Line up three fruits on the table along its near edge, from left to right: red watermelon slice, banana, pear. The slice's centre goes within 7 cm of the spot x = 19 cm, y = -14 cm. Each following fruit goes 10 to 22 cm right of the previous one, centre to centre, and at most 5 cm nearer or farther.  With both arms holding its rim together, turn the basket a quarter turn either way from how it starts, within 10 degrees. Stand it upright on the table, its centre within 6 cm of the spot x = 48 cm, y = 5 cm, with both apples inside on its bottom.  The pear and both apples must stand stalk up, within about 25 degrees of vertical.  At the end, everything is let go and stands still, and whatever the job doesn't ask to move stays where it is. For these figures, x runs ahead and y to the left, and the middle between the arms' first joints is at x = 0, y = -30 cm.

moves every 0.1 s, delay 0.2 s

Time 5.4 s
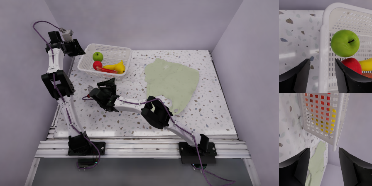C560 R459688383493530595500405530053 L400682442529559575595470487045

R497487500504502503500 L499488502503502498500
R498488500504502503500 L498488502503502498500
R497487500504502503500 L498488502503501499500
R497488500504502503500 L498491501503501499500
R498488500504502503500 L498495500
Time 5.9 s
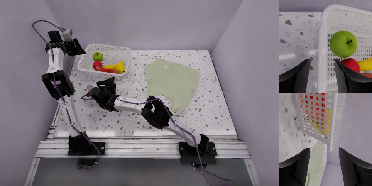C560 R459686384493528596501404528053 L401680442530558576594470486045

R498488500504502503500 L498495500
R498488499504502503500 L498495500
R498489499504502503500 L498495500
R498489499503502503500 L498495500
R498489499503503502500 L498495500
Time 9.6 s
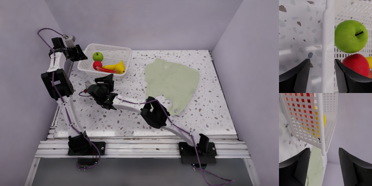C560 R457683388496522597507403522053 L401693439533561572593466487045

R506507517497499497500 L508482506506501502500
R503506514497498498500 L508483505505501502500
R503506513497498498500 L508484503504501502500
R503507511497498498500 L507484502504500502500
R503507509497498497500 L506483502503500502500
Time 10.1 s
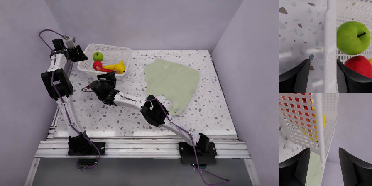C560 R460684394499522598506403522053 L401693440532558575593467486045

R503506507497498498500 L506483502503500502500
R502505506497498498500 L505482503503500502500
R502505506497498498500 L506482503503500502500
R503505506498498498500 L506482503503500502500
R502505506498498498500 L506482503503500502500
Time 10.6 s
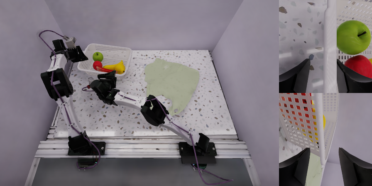C560 R460685395499522597505403522053 L401694440532558575593467486045

R503505506498498499500 L505482503503500502500
R503505506 L505482503503500502500
R503506506 L504483503503500502500
R503505506 L504486503
R503505506 L504488503
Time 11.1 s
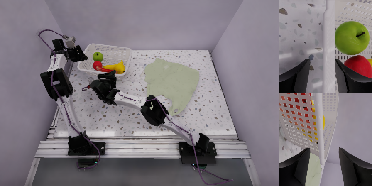C560 R460684395499522597504403523053 L401693440532558575593467485045

R503506506497499499500 L504489502
R503506506497499499500 L504491502
R503505506498498499500 L503491502
R503506506 L503492502
R503506506 L503493502
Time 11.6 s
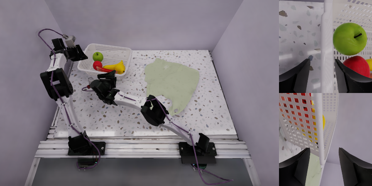C560 R460684395499523597504403523053 L402691440532557576593467485045

R503506506497499499500 L503493502
R504507506497499499500 L503493502
R504507506497499499500 L503493502
R504506506497499499500 L503493502
R503506506497499499500 L503494501
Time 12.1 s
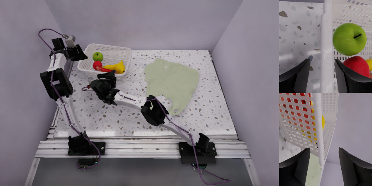C560 R460684395499522597504403522053 L402691440532557576593468485045

R503506506497499499500 L501493501
R503506506 L500493501
R504506505 L500495501
R504506505 L500496501
R504506505 L500496501
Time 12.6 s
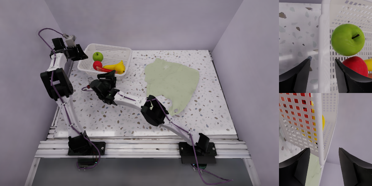C560 R459684395499523597504403523053 L402690440532557576593468484045

R504506505 L500496501
R504506505 L500496501
R504507505 L500496501
R504506505 L500496501
R503506504 L500496501
R502505502 L500497501
R501504501 L500497501
R501504501 L500497501
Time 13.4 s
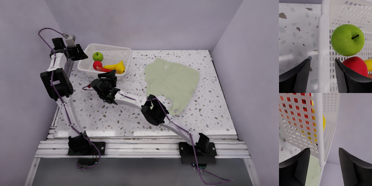C560 R460685397499524597503403524053 L402690441532557576593468485045

R501504501 L500497501
R501504501 L500497501
R501504501 L500497501
R501504501 L500497501
R501503501 L501497500
R501503501 L500497500
R501503501 L500498500
R501502501
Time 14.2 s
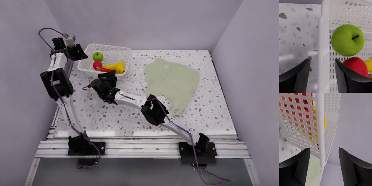C560 R460685396499524597503403524053 L403690441531557576594469485045

R501502501
R501502501
R501502501
R501503501500499500481 L500502500500500499489
R501504502500499500480 L501502500500500499489
R501505502500499500477 L502501500500500500484
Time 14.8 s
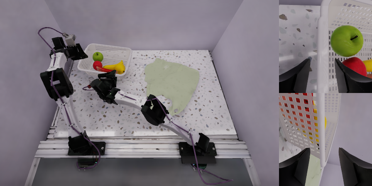C560 R460685396499524597503403524051 L403689441531556576594469485043

R501501503500500501491 L503502500500500500491
R500500504500500501488 L503502500499500500488
R500501504500500501493 L503502500499500500493
R500501503500500501490 L502503500499500500490
R500500503500500501494 L501503499499500500494
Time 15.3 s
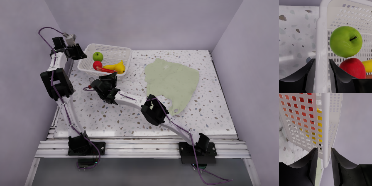C560 R460687397498525597502403525023 L403689441531556577594469485023

R500499502500500501491 L500504499499500499492
R500498502500500501495 L499504499499500500495
R500498502500500501494 L498504499500500500494
R500498502500500501495 L498505499499500500494
R500496502500499501488 L498504499499500500487
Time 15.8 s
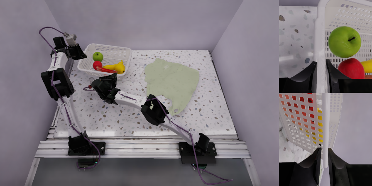C560 R461687397499525597503403525013 L404689441531556576594469485014

R500494502500499500488 L498503498499500500488
R501492502500497500488 L496502495499498500488
R502491501500496500490 L495502491500496500490
R504490501500492500490 L492502484499493500490
R506490501500489499490 L491502478499490499490
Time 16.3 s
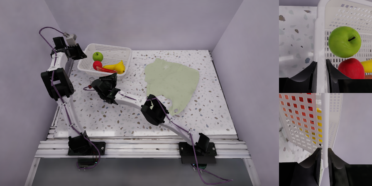C560 R461687397499524597503403525012 L404689441531556577594469485014

R506490502500484500491 L489502472500487499490
R506491503500481500492 L488502467500484499490
R505490505500476500492 L485502460500480498490
R504490507500473500492 L485502456500478498490
R503490508500471501492 L486501453501476498490
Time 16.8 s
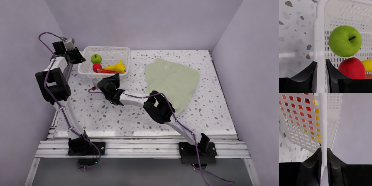C560 R465686396489525596500403525009 L402689431519557580595470498014

R502490508501470501492 L487501452501475498490
R500490508501469501492 L490501452501475498490
R499490508501468502492 L493501453501475498490
R497490508501468502492 L496501454502475499490
R497490507501469502492 L497500455502474499490
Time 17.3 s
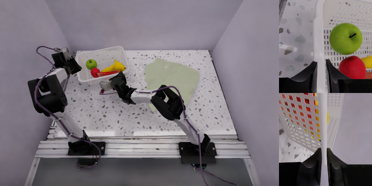C560 R469686399462527588492404526009 L398689411495558581592471527014

R496491506501470503492 L499501456502474500490
R496493505500470503492 L501501457502474500490
R494496504500470502492 L504503458502474500490
R493498504500470502492 L505505459502474500490
R491500504499470502492 L506506460502474501490
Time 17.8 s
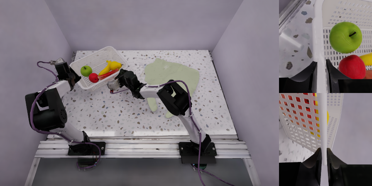C560 R469686404434526571485404522009 L398688392469558575578471555014

R487502504499470502492 L505507459501473501490
R480502504499469501492 L503506458500472501490
R477503503499468501492 L504507456498472501490
R476503502499468500492 L505507457497472501490
R475503500499469500492 L506507457497472501490
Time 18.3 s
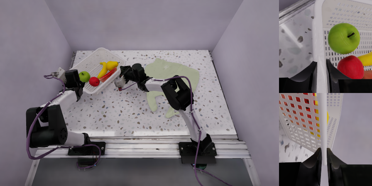C560 R468686409416525548481403517009 L403687377448555565559468574014

R475503498499471499492 L506508460497473500490
R476504495499472499492 L506508462496475500490
R478505493499476499492 L505508469496479500490
R481505493499479499492 L504505474496482501490
R486507491498483499492 L502504480495486502490
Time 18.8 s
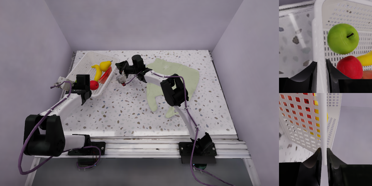C560 R459686414405524521478403510009 L407687364432555548535466588014

R489508491498486498492 L500504485495489502490
R494509490498490498514 L498504491495492503506
R497510491497492498500 L497504494495494503500
R498510490497494498520 L496503496494496504515
R498505492498495499508 L495502497495497504515
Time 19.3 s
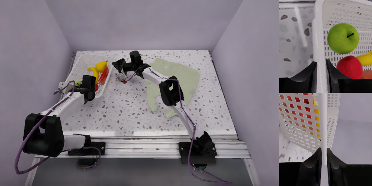C560 R455686415403524508477403507014 L410687358427556539522465591014

R499498494499496500531 L494502498494497505539
R498491494500496501527 L494504497494498505528
R507484493501497501540 L493494493493498505519
R515477491501497500535 L492484489493498506500
R534469485498507494528 L493467487491505506500
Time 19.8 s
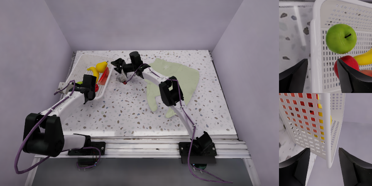C560 R455688414404526505475404510056 L410687359427557539521464591054

R548451480497515490511 L494453485489513506500
R560437474496525487500 L501455492486522507500
R564429474496531487500 L510465500481530507500
R568445471490536486500 L516486513478534508500
R572470468483539486500 L521500522476537508500
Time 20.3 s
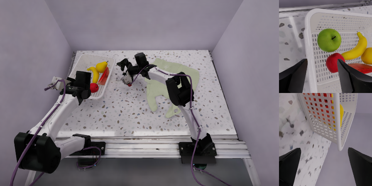C560 R470685406410540515464410523087 L411669358431553550532461586055

R575489465477540487500 L523510531478538508500
R575498461473541488500 L524513540482539507500
R576495458471542492500 L524517545486539507500
R576490456471543496500 L523519546488539506500
R578490453470543501500 L523519547491540506500
